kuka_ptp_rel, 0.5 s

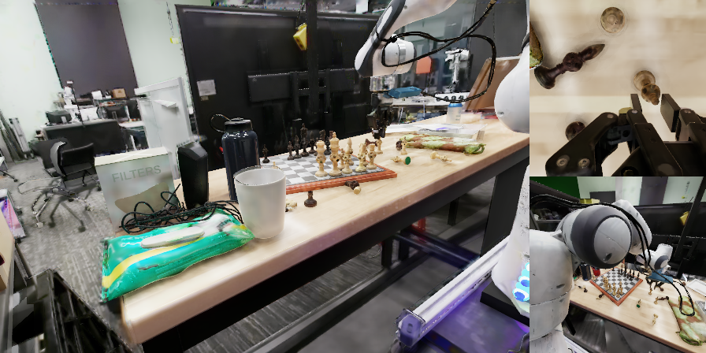R joints -26 19 -5 -107 3 127 -33, 546 -313 71, -1 0 -100, -1 100 0, 28. Camera -70 582 273, 82 -48 -31, -53 -84 -9

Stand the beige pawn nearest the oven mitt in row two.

PTP_REL {A1 0.11, A2 0.08, A3 -0.16, A4 0.02, A5 0.07, A6 0.03, A7 -0.09}
GRIP(28.4)
